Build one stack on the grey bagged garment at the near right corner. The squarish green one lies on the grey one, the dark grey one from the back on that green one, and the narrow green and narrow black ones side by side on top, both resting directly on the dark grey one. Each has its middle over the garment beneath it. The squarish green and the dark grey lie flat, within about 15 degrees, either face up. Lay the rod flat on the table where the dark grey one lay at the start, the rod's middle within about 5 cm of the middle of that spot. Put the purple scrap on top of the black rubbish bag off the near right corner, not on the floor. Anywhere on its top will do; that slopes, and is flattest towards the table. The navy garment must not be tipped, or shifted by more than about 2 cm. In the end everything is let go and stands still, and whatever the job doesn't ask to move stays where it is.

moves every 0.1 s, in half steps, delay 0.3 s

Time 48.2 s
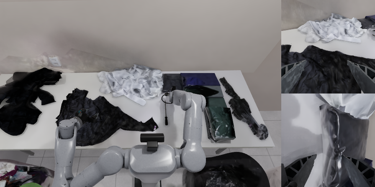C556 R563812457507573568507432573050e567703366 L410767387532557576593498462082e400743263

R504502501
R504506501
R504508499
R504504497500500500460
R502504498500500500460
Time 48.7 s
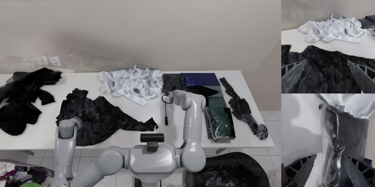C556 R563812457507573568507432573050e567703366 L410767387532557576593498462082e400743263

R503508493498500500463
R503510491496500501474
R503510491496500501474
R503510491496500501474
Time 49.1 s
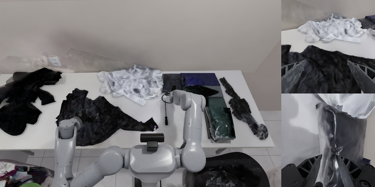C556 R563811458507572569507431572027e567703366 L410767387532557576593498462082e400743263

R498498490
R494488489
R494488491498500500477
R497496494500500500483
